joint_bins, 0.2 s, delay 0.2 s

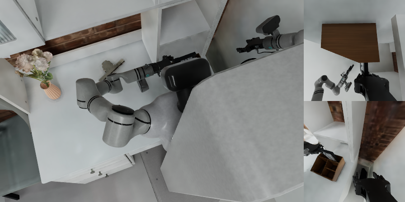R joints -15 84 -35 -109 -97 -107 144, 237 -429 219, 54 20 -82, 36 -93 1, 64. L joints -48 -98 165 59 158 -50 -32, 293 -113 171, 4 -100 -9, 100 4 3, 14. Camera -211 203 1203, 32 -12 -94, -35 -94 0

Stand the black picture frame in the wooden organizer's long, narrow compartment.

128 128 128 128 128 128 128 255 129 119 130 111 129 118 128 0
